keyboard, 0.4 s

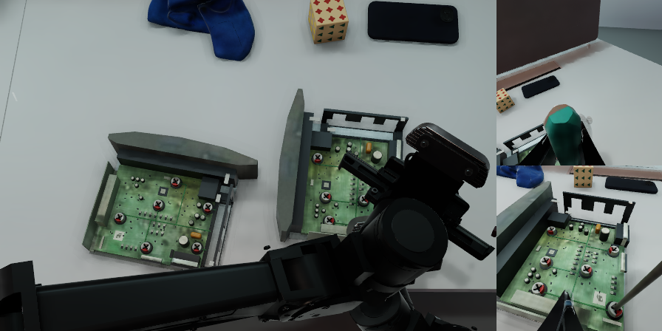R 140 791 223, -13 44 89, 99 1 14, 0. L 199 589 243, 58 29 76, 79 1 -61, 20. Camera 847, -2 93 38, 100 2 0

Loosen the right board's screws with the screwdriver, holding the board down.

L> a1 q16 x20
